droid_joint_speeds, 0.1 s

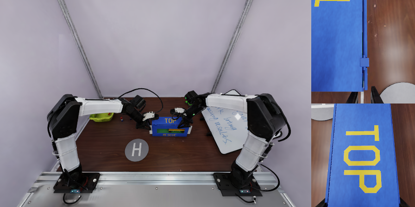R joints 27 101 73 -45 -31 -57, 301 -149 107, 0 57 -82, 100 -1 -1, 74. L joints -43 108 78 -36 26 42, 269 46 97, -3 -58 -81, -100 2 2, 18. Camera -171 0 651, 78 1 -63, 0 -100 -1

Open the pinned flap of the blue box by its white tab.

[0.00, 0.00, 0.00, 0.00, 0.00, 0.00, 0.26, 0.05, 0.04, 0.07, -0.13, 0.11, 0.15, 1.00]
